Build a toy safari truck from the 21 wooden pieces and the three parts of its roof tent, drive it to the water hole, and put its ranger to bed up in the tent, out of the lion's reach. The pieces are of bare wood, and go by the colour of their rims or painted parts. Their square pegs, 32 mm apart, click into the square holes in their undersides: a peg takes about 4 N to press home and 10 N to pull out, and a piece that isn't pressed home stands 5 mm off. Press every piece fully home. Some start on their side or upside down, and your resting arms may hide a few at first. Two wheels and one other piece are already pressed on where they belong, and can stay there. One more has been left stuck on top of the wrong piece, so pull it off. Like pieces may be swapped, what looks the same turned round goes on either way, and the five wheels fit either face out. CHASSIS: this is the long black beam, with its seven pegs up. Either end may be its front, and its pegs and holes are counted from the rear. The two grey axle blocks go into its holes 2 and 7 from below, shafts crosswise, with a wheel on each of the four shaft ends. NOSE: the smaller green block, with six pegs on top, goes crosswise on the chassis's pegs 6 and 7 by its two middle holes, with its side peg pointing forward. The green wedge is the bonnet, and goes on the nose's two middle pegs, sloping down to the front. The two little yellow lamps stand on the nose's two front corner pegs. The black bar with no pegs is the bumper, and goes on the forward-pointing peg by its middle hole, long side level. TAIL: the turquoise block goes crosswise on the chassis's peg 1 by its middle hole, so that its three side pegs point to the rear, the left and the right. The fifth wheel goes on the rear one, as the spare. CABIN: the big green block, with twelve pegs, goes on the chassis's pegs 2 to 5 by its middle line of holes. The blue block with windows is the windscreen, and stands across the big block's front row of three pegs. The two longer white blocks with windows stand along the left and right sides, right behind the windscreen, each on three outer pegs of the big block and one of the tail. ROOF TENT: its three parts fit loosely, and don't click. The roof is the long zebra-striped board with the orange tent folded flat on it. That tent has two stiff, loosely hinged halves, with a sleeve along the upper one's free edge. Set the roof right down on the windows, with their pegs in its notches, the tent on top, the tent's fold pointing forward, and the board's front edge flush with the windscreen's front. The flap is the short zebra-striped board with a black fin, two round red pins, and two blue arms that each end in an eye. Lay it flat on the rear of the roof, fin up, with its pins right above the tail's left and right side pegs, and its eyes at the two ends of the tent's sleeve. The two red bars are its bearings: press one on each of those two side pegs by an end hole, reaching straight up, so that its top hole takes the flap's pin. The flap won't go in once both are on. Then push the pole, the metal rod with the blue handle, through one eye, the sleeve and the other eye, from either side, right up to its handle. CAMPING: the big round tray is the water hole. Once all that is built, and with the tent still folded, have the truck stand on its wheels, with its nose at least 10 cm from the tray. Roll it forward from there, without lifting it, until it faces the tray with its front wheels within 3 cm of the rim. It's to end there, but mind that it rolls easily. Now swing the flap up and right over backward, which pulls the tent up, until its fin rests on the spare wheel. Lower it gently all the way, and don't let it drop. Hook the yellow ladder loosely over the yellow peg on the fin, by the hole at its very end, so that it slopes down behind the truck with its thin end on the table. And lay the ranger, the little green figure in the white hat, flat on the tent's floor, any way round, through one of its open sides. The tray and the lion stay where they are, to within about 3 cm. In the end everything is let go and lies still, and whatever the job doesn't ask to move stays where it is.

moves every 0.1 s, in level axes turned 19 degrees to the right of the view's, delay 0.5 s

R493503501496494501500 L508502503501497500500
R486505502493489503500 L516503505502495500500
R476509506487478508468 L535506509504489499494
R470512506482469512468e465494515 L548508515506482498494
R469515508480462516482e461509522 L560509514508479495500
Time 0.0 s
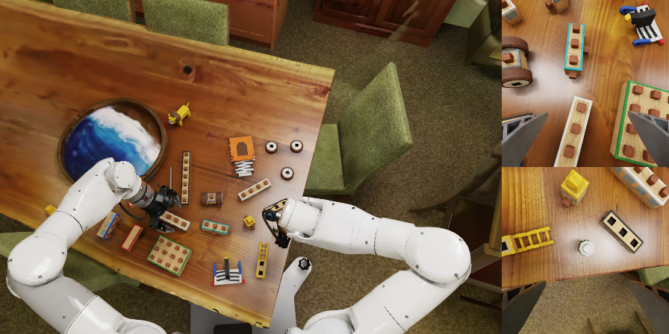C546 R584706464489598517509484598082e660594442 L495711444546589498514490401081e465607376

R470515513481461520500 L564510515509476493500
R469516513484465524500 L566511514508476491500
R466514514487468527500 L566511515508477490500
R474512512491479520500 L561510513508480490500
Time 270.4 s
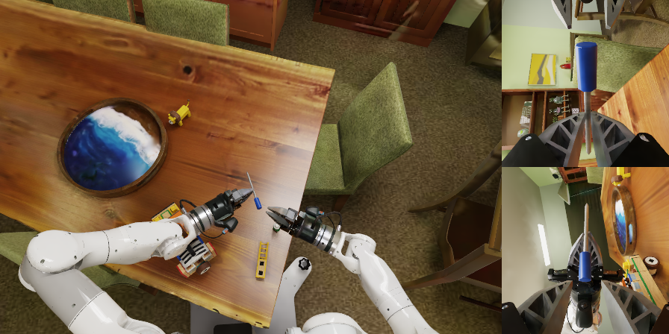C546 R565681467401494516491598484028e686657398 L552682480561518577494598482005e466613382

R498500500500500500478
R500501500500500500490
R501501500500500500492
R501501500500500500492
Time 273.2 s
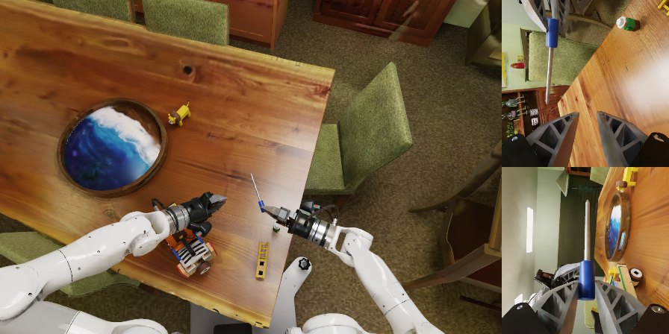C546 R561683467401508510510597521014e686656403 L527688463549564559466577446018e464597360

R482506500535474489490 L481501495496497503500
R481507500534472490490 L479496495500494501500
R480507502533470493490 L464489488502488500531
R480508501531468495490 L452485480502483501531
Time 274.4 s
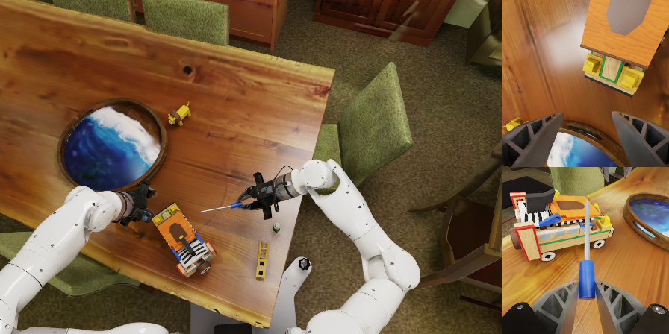C546 R540691464432563462438478575015e655653443 L472686443509590542484543411049e467591339

R497515495503493501490 L502525435500469481500
R497514496 L523531440500470477500
R499509499e503492503 L544531454500475475500
R500504500e504488504 L554529466500479475500
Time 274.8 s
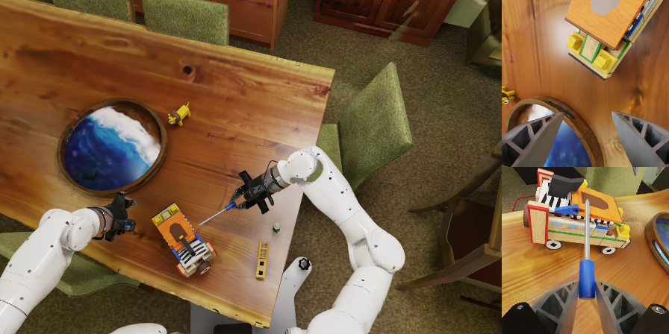C546 R538694464438566457425468559015e645651448 L466687431507588547508546412049e473589324

R502502503 L565522479500484475500
R502502501 L568517485500487475500
L567510493500491477500e489496520
L565506496500493479500e485496526
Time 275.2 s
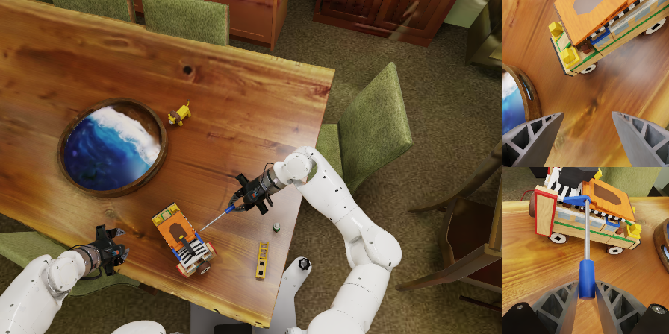C546 R536698462440566454422466553015e644650449 L472697408513584552557537426049e484581315

L547502499500496485500
L532500499500498490500
L515500500500499495500e495499511
L507500500e496497511
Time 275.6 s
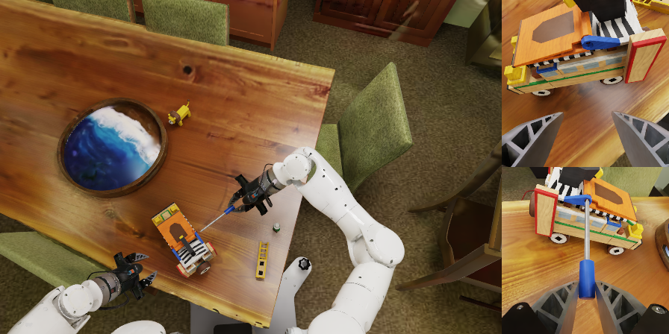C546 R537699463441567455422466553015e644647450 L499704402531576557579513441049e484580316

hold
hold
hold
hold
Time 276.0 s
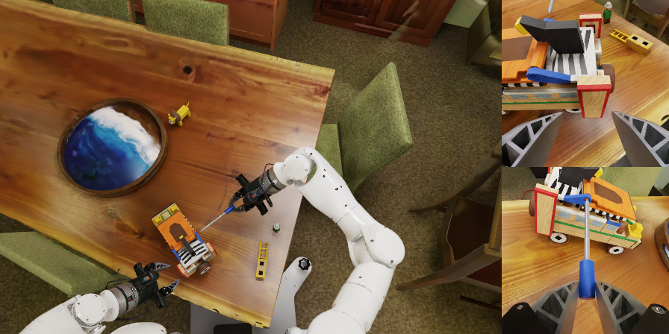C546 R537699463440567455422466553015e645647450 L513705401540571559583500444049e480580322

L502508503
L504516505
L507523506e477523515
L507527508e475527518
L506522507
L504515505
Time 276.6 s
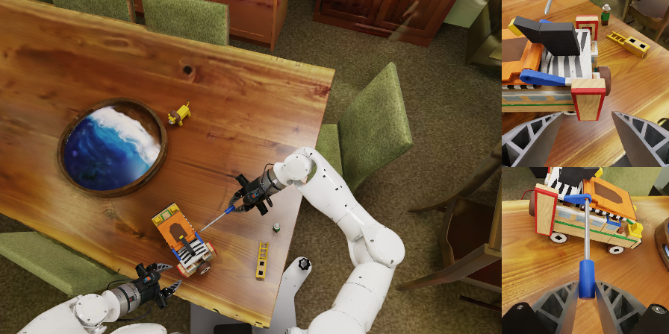C546 R537699463440567455422466553015e645647450 L513706402539571559583500444049e478581325

L501507502500501499469
L500502501500501499469
L499501501500500500482
L501501500500500500489
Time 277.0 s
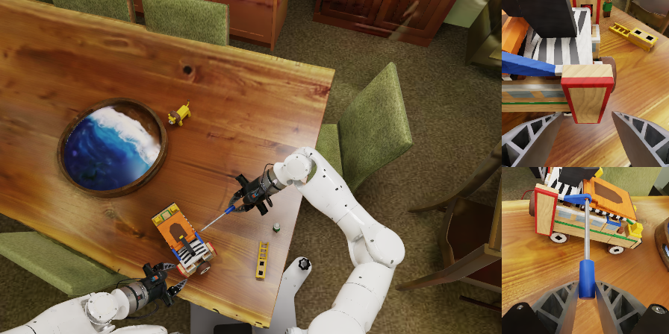C546 R537699463440567455422466553015e645647450 L516716405540571559583500444049e470590329

L501501500500500500489
L501501500500500500489
hold
hold
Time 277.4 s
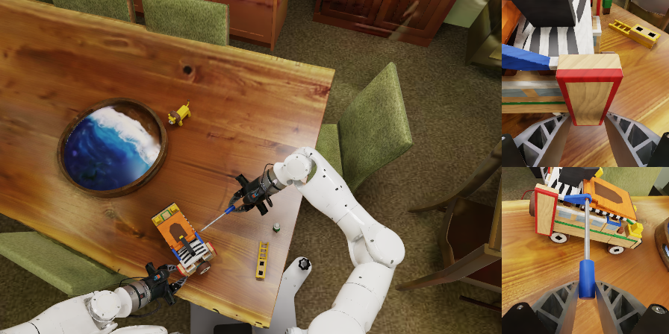C546 R537699463440567455422466553015e645647450 L516717405541570558582499443030e469593329

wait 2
R499500500501501500490
R498500500
R498500500502501501490
R497499500
R498499500
R498499500
R498499499502500499490
R497499499
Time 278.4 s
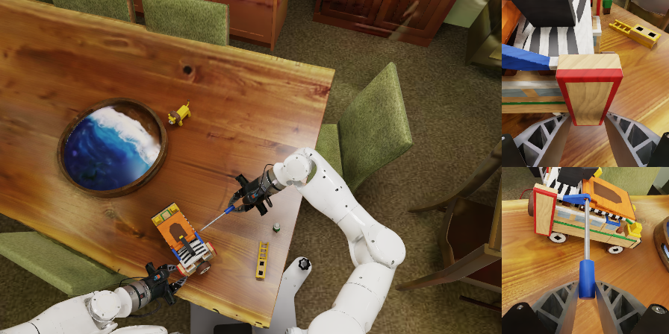C546 R536699463439567457423465554015e645647450 L516717405541570558582499443030e469593329

R497499499502500500490
R498500499
R498500498502500499490
R499500498
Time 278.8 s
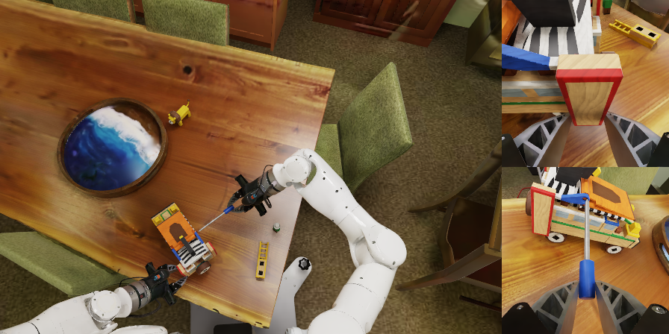C546 R535699462440568458423465553015e646647450 L516717405541570558582499443030e469593329

R498499498502500499490
R498499499
R498499499502500499490
R498499499
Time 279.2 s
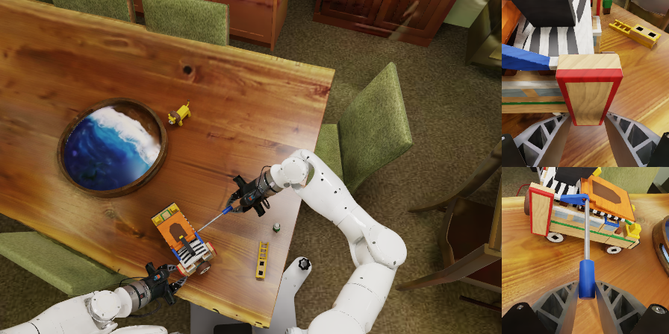C546 R535699461440569459423464553015e646647450 L516717405541570558582499443030e469593329

R498499499502500499490
R498500499
R497499498
R497499498
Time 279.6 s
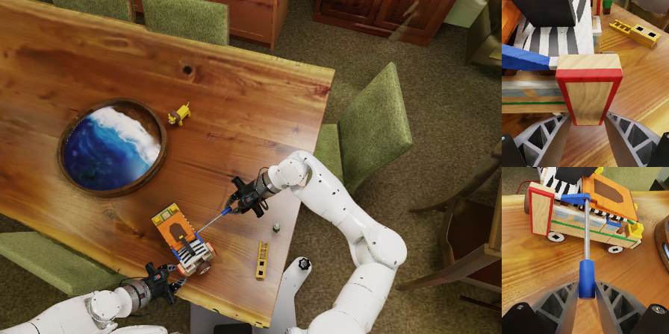C546 R534699461441571460422465552015e646647450 L516717405541570558582499443030e469593329

R497499498
R497499498
R497500498
R497500498
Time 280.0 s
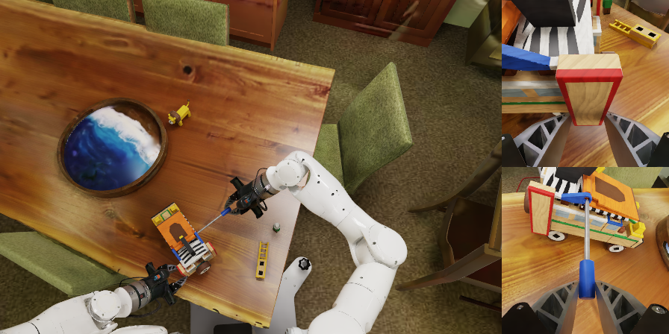C546 R534699460442572461422465552015e646646450 L516717405541570558582499443030e469593329

R498500497
R498500497
hold
hold
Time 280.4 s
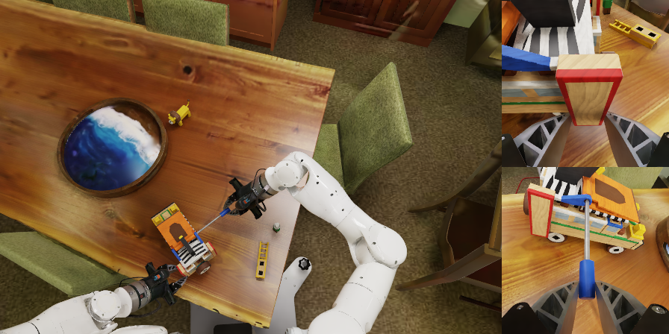C546 R533699459442572461422465552015e646646450 L516717405541570558583499444030e469593329

hold
hold
R497500497
R495500494
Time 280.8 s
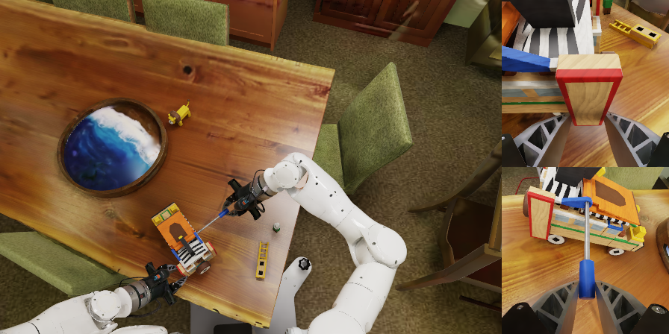C546 R533699458442572461422465552015e646647450 L516717405540570558583499444030e469593329

R495500493
R495500493
R495500492
R494500491
R494500491
R494500491
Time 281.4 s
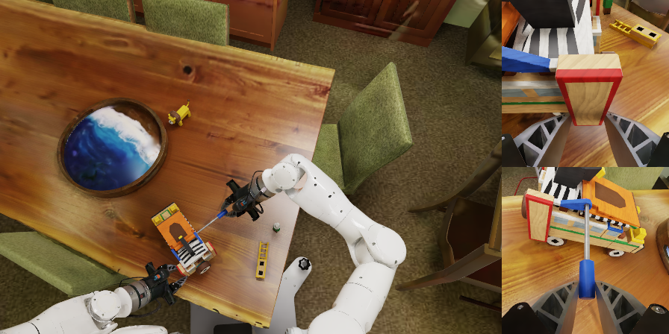C546 R531699456442572462422465552014e645647450 L516717405540570558583499444030e469593329

R496500495
R496500495
R495500493
R494500491
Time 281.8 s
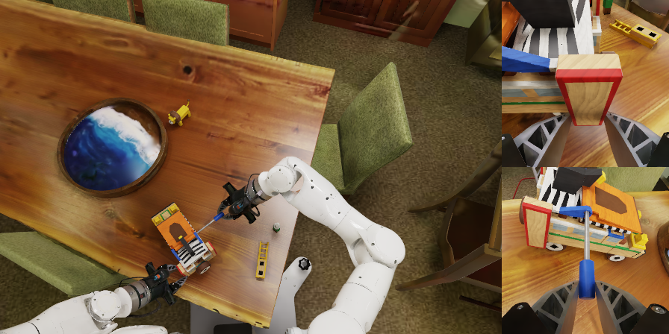C546 R529699453442572462422465552014e645647450 L516717405540570558583499444030e469593329

R494500491e497507498
R494500492e497508498
R496499495
R497499495
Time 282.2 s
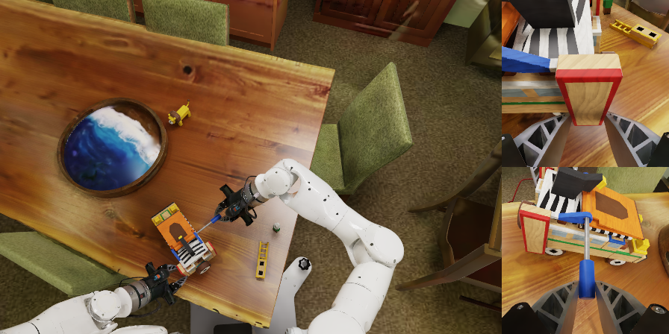C546 R527699451442572462422465552014e644648450 L516717405540570558583499444030e469593329

R495499493
R494499491
R494499491
R495500493
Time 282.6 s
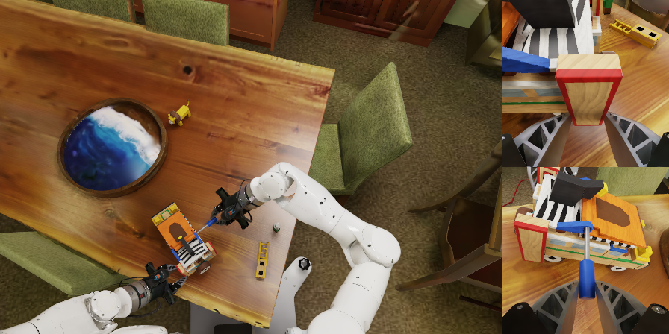C546 R526699448442572462422465552015e643650450 L516717405540570558583499444030e469593329

R495500492
R494500492
R495499493
R495499493
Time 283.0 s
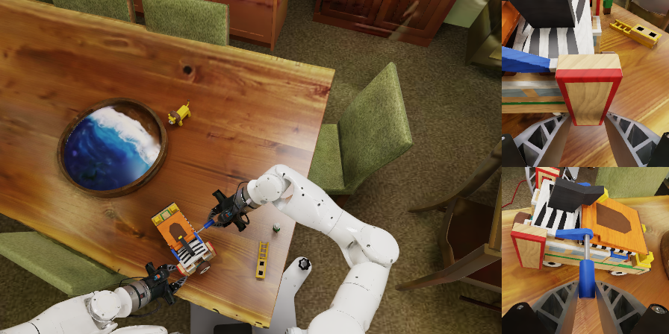C546 R524699445442572462422465552015e642650450 L516717405540570558583499444030e469593329

R495499493
R495499493e496507497
R496500494e497508497
R495499494
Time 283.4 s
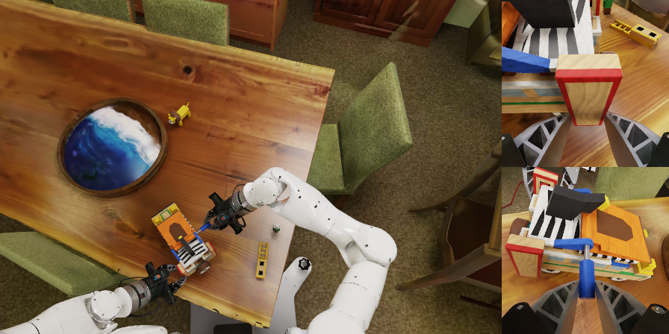C546 R522699443442572462422465552014e641651449 L516717405540570558583499444030e469593329

R496498495
R498498497
R498498498
R498499498
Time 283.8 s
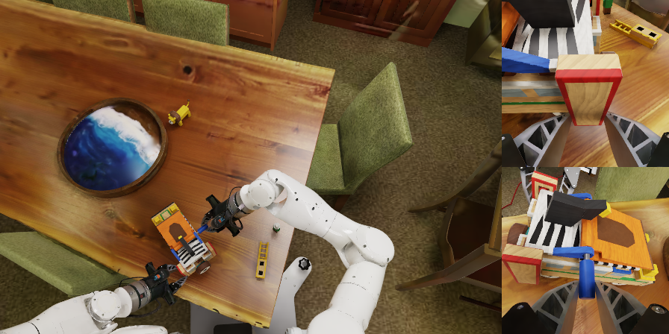C546 R520699440442572462422465552014e640653449 L516717405540570558583499444030e469593329

R499499498
R499498498
R499498498
R499499498
